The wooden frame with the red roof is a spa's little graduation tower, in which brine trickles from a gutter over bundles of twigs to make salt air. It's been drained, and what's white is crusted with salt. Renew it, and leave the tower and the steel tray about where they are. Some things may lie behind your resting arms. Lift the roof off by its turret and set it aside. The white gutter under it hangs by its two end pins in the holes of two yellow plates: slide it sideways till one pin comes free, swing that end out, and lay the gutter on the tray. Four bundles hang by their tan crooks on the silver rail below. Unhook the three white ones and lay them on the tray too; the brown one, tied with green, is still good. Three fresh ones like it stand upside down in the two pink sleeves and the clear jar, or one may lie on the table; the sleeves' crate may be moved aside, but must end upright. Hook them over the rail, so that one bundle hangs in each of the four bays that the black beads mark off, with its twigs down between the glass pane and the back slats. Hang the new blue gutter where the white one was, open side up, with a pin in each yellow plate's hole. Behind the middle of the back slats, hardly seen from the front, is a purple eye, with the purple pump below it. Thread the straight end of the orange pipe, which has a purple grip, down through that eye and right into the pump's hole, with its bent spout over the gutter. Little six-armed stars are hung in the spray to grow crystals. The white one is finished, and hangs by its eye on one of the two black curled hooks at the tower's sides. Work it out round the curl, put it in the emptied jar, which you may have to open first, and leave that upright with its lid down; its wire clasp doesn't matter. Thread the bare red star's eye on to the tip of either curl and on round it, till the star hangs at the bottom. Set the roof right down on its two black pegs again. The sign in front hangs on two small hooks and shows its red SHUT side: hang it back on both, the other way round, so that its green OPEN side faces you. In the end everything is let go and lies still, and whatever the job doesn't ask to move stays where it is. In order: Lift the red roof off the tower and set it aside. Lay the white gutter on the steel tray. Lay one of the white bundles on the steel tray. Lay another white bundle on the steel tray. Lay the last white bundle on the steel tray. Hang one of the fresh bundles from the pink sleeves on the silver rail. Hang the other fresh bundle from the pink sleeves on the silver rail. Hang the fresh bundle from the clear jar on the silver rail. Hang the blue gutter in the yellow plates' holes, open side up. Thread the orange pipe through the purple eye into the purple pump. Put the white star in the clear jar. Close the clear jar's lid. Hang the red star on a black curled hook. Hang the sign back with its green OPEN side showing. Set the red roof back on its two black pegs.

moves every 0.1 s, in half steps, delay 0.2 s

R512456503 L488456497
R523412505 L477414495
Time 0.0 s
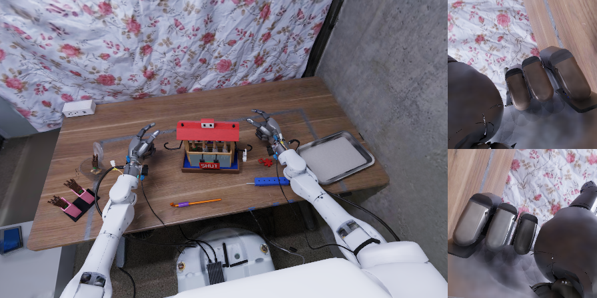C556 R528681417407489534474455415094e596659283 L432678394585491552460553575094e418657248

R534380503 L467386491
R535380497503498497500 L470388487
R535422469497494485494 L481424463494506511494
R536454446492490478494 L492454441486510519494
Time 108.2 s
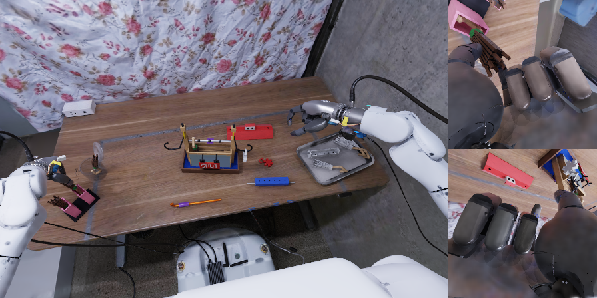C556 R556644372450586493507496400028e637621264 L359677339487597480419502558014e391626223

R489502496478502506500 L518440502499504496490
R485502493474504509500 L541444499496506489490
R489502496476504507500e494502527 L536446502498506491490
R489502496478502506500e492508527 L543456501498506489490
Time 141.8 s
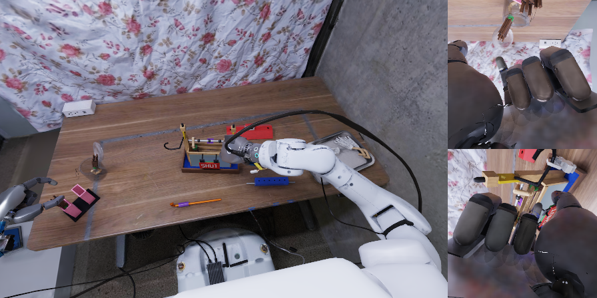C556 R513668361515582555587515453020e614642291 L364667320539579548434487574046e408639197

R546482504492518517500 L435524472501480486500
R546484504490516518500 L435526470501480486500
R552482507489518522500 L438532474503480484500
R560478515489522522500 L441542481503478484500
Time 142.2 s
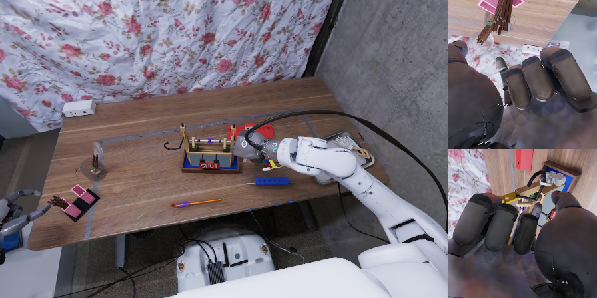C556 R521664360509588547579522443020e620641281 L351672313539574554423494564046e409640197

R548486513491518514500 L463532492501484488500
R548484514490518518500 L497532516499494494500
R553478518486522526500 L519538535
R566476526486528528500 L518530529
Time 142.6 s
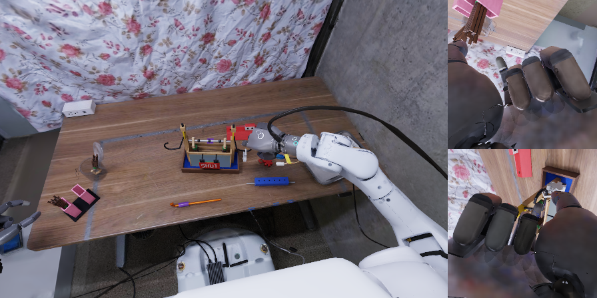C556 R529660361501592539569528433020e623642272 L344679311539571559417499555046e410643200

R566474526486526528500 L510510512
R565474528483526529500 L499496504
R567474531484526527500 L500496502
R567476531486526528500
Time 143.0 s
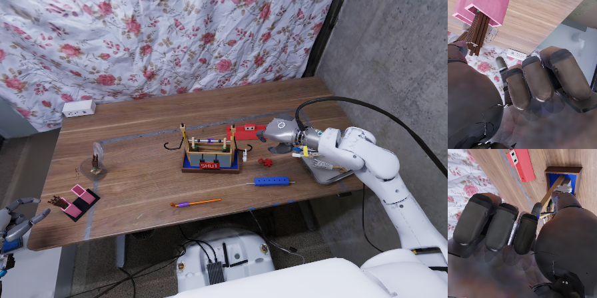C556 R540654365487595530550532419020e623645265 L346683314539571559417500556046e411644202

R565474530486526528500
R561478530484526525500
R552480525487522522500
R541484519492516517500
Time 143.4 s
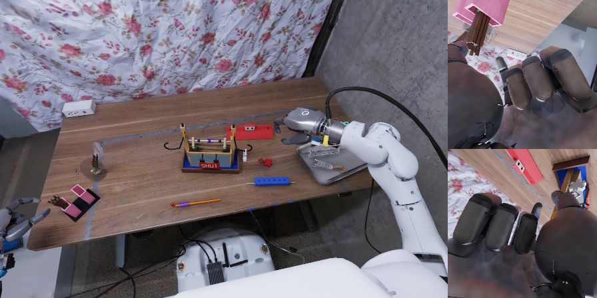C556 R552649371474594522529530409020e621647262 L346683315539571559417500556046e411644202

R526488514496510509500
R520490511496508507500
R520490511496508509500
R522492511496508509500
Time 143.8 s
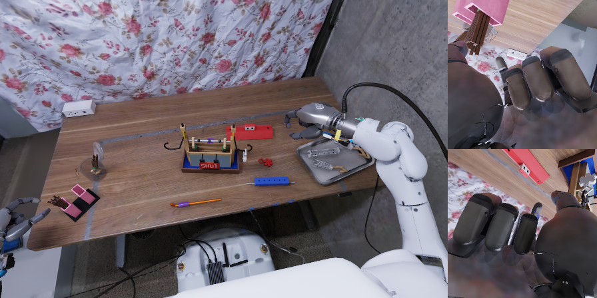C556 R557647373467592521520528406020e620649261 L346683315539571559417500556046e411644202

R518492510496508507500
R516492510496506507500
R515492507496506507500
R519494508497506505500
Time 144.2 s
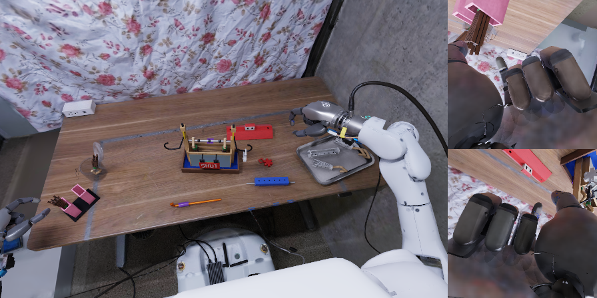C556 R560645375463591520514526405020e619649261 L346683315539571559417500556046e411644202

R515494507497506505500
R509496506
R503498503
hold
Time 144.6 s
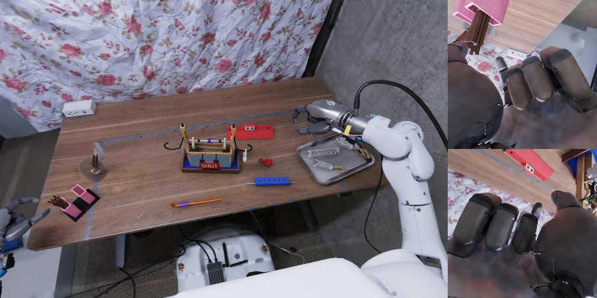C556 R562645376460590519510525404020e619650261 L346683315539571559417500556046e411645201

hold
L505502503499494504500
L509504506498486508500
L512504501499490504500
L512506501
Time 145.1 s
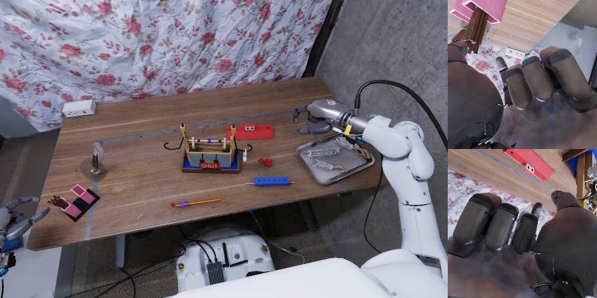C556 R563644376460590519509525404020e619650261 L346683316534572561414498551046e412645200

L507510506500498502500
L507512506
L509512508
L506512510
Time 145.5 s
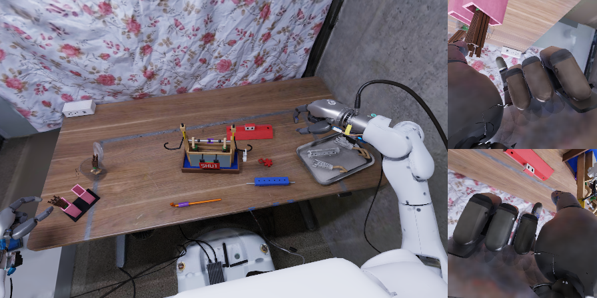C556 R563644376460590519509525404020e619650261 L348684316532572561413497549046e415647198

L507512508
L505514507
L505514507
L505512507
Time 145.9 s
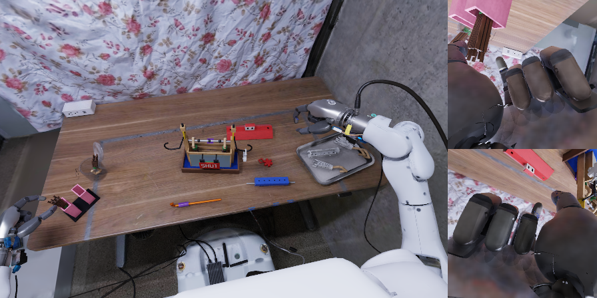C556 R563644376460590519509525404020e619650261 L349686318532572561413497549046e416648199

L505514507
L507516508
L507514508
L505512507
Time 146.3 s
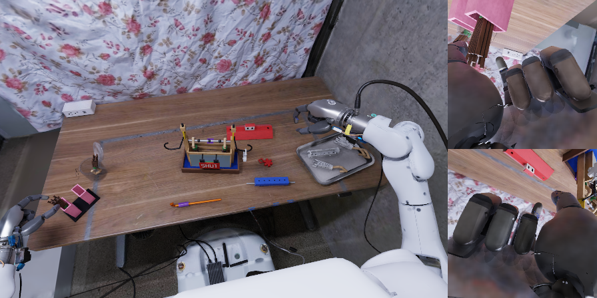C556 R563644376460590519509525404020e619650261 L350688320532572561413497549046e416648200

L504514509
L505514507
L505514507
L505514507
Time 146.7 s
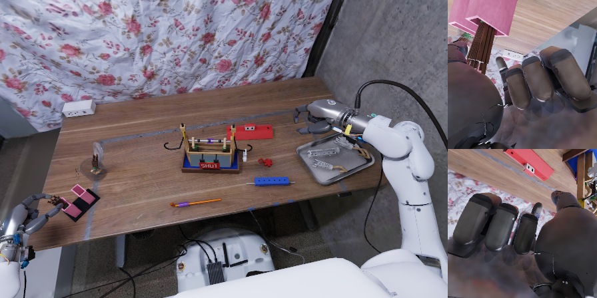C556 R563644376460590519509525404020e619650261 L351689321532572561413497549046e416649201

L507514508
L507514508
L507514508
L507512508
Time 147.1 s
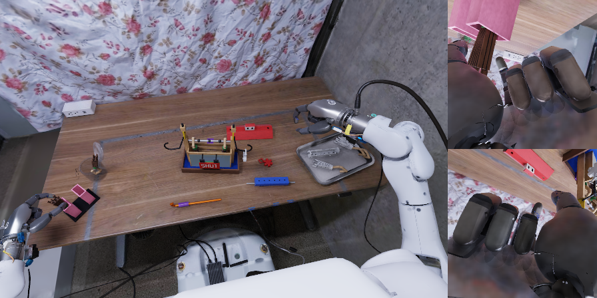C556 R563644376460590519509525404020e619650261 L351692323532572561413497549046e416650202

L503508505
L502504502
hold
hold
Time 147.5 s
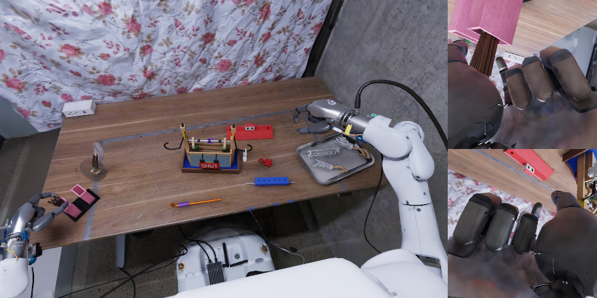C556 R563644376460590519509525404020e619650261 L352693324532572561413497549046e416650203

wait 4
L500502498498500500460
L500500498500500500460
L500500498500500500483
L500502498500500500490
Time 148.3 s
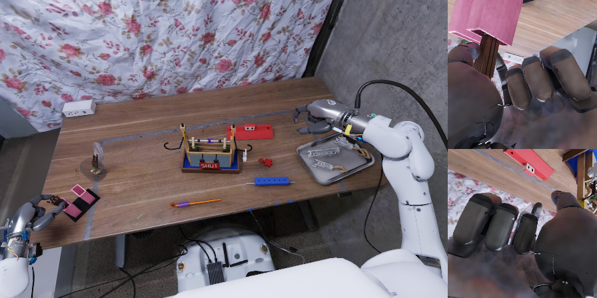C556 R563644376460590519509525404020e619650261 L352693324532572561413497549013e416650203

L500502498500500500490
L500502498500500500490
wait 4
R496498501486500507500 L500482500
R492496500471502512500 L500462500
R489494504466502513500 L500438500
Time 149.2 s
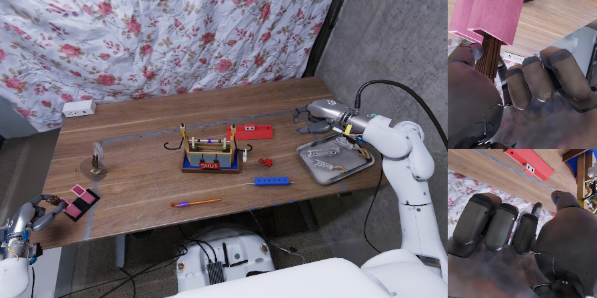C556 R562644375458589515509521403020e619649263 L352692324532572561413497549013e416650202

R485492503468502514500 L500428500
R487496503471502512500e528460533 L500422500
R487496503473502511500e535452526 L500422498
R497504503478502506500 L498434498
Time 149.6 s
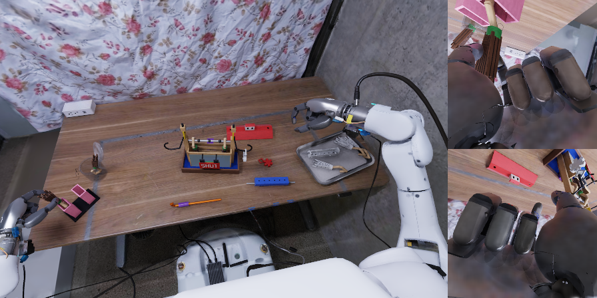C556 R559643375448585495507498400020e621646270 L352680324533572561413498549013e416648198

R492504500476502507500 L520444502495504495490
R488500499471502512500e518462529 L544448505489508485490
R490498500480500508500e523458515 L538460506492508490490
R498506502481502504500 L544476505492510490490
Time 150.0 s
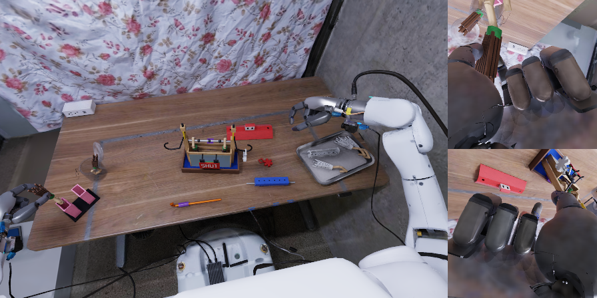C556 R557643375441578479507479402020e625639275 L356669324538572558414505551013e416645195

R489506496474502509500 L560490507486512481490
R490504498480502508500 L552490507489510483490
R488500499480502508505e517462516 L554486507489510483490
R483500494473502511505e519454518 L564488508484512478490
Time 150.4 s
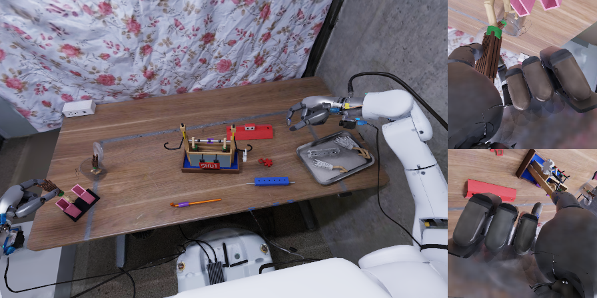C556 R556643374437571470506466406020e627633279 L366665326550571550419517556013e414642193

R494510499479502504500 L553488509489512485490
R491510496478502506500 L551488509489512485490
R483504492473502511500 L564490508486512479490
R485504495480502508500e507472514 L553488509489510485490
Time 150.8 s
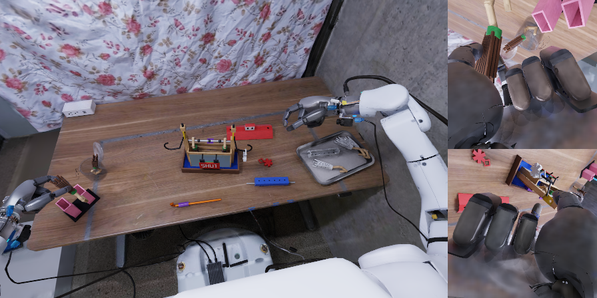C556 R553643373431560459508451413024e629628282 L377664327563567539427534559013e411640194

R483504492480502508500e510468512 L555488510489510483490
R486512489474502507500 L565486510486512479490
R488512491478500506500 L553488509489512483490
R482508490478500508500 L553488509489512483490
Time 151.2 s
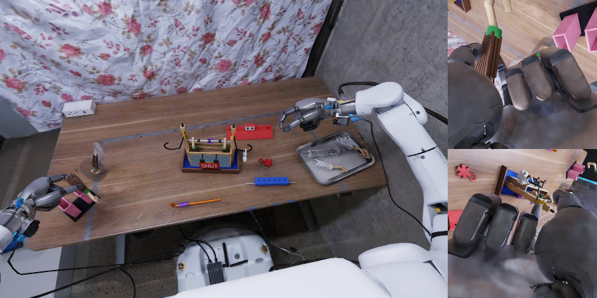C556 R549643371427547451512437423024e629625285 L389663328575560528437550560013e408638196

R476506487473502511500e499486514 L565488510486512479490
R480508488480502508500e504484509 L553490509489510485490
R484514490478502506500 L555488510489512483490
R475512482473502511500 L565488510486514479490
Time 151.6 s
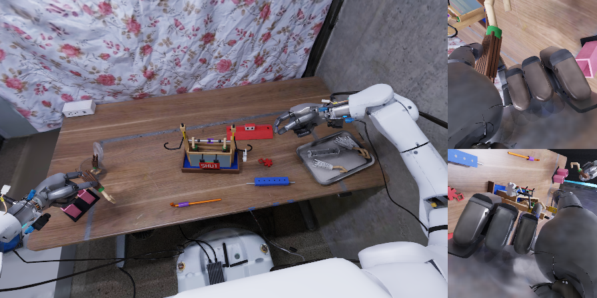C556 R545644368424533445516427434024e628624288 L400661329583552518449562560013e404636200

R479510485478502508500 L551490509489510483490
R477510483478502508500e499498506 L551490509489510483490
R470508479473502511500e497500505 L565490510486512479490
R479516483480502506500 L553490509489510483490
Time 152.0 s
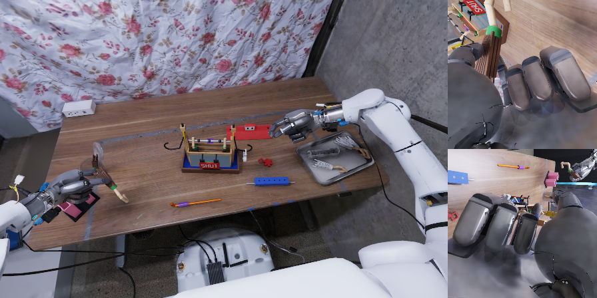C556 R540645365421517441521418447024e627625289 L411660331591541507463573557013e401635205

R475516482480502508500 L553490509489512483490
R469514475473502513500 L565488510486514479490
R472516478477500509500 L551492509489510483490
R472516478478502508505e494510501 L551492509489510483490
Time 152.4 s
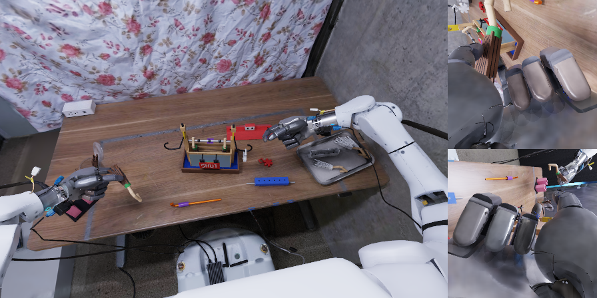C556 R535647360420501441527412462024e626626290 L424658332596527496479583552013e398634212

R465514474473502511505e492514498 L564490508486512479490
R473518476478500506500 L554490507489512483490
R469520473478502508500 L551492509489510483490
R462518469473502511500 L563490510486512479490
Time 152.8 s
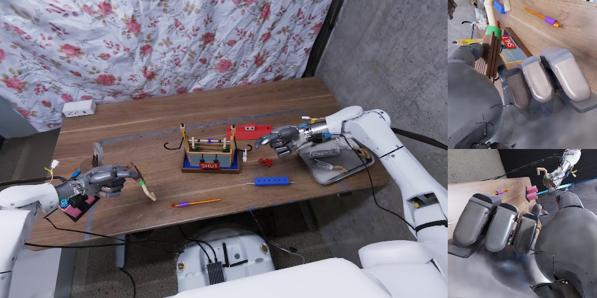C556 R529649356420486442533409476028e624630290 L434657333598514488494588546013e396634219

R467518470477500509500 L554492507489510483490e492496537
R466518468477502509500 L553490509489512483490e494498540
R461520465473502511500 L561492509486512479490
R468518467478500508500 L552492507488510481490
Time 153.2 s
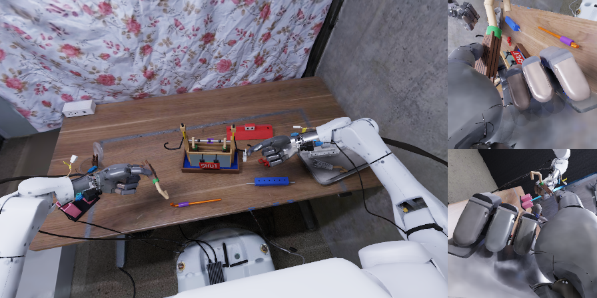C556 R522650351420471447539408490028e621636289 L445655335598499480509592539013e396635226

R464518468478502508500 L554490507488510481490
R457520462473502511500 L563488510486512479490
R465518464477500509500 L556490508490512481490
R464520466477500509500e492518482 L556488508490512481490
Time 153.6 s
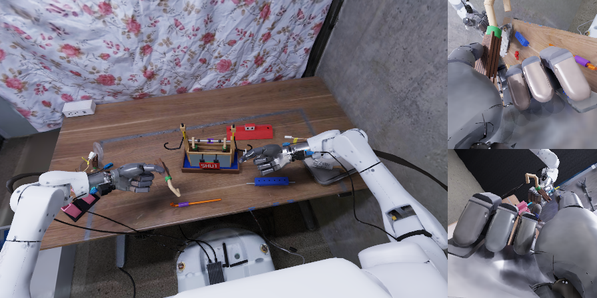C556 R515653344422457455546411506028e617642286 L457654336595482474525593528013e397638234

R455520460473502511500e491522477 L565486510487512477490
R465528464478502506500 L554488507490510481490
R467526462478500508500 L552490507489510483490
R463520463477500509500 L552490507488510481490
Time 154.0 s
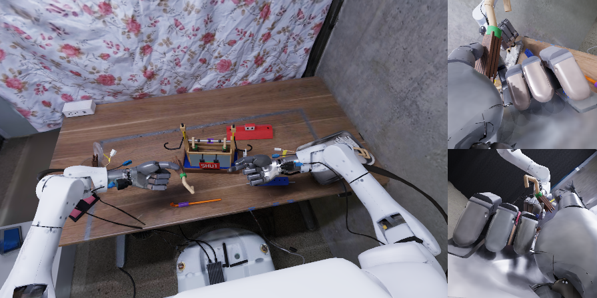C556 R507656338425445463552417519028e614647282 L468653338590468469539590518013e400642242

R463522463478500508500e492514480 L554490506490512481490e512508537
R478516477485502505500e506498491 L532492505494508489490e503498523
R484520480489500502500 L512498503
R482520480489500502500
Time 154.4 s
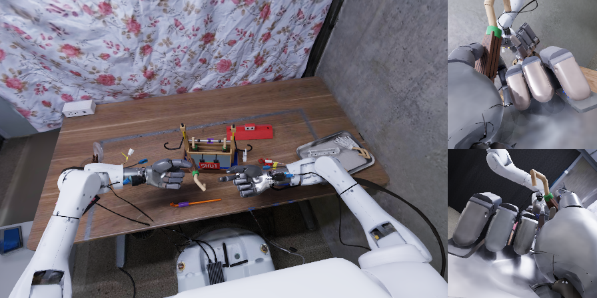C556 R501657333429436472558424529028e611651279 L478651339583456466550586509013e403644248

R480516479489500504500
R483512482489500502500
R486510487491502502500e505498495
R488510487493500503500e509494498
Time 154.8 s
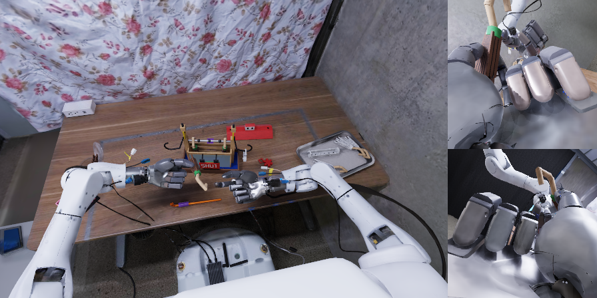C556 R498659330430432476559427534028e611652277 L478651339583455466550586509013e403644249

R489518483494500501500 Le490488500
R487512485492500500500 Le488488499
R490508490494500501500 L498504502
R494506490
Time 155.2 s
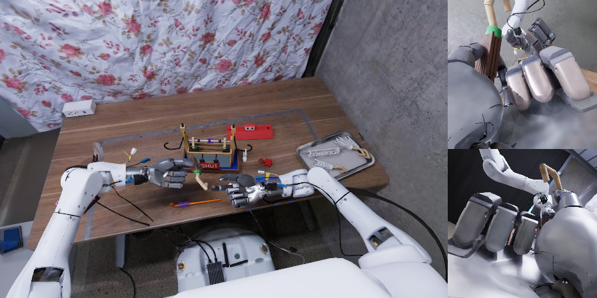C556 R496660328432430480561430537028e611653276 L478650339583455466550586509013e402643249

R497506495
R499506496
R499506496
R500504498
R501504496
R501504496
R499504496
R498504498
R500504498
R500504498
R498504498
R498504498
R499504496
R499504496
R500504498
R500504498
R498504498
R498504498
R498504498
R499504496
R501504496
R500504498
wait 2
R493470523515498495500
R486436548530496492500
R484420556541494492500
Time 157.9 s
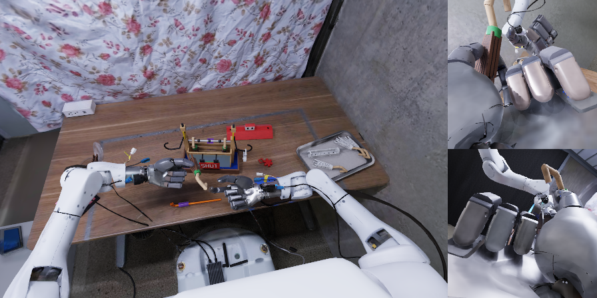C556 R494660328431431479560429537028e610652279 L478651339583456466550586509013e402642249

R486430548542494493500
R488446536541494492500e507458563
R488450528539494492500e508456557
R489460522539494490500
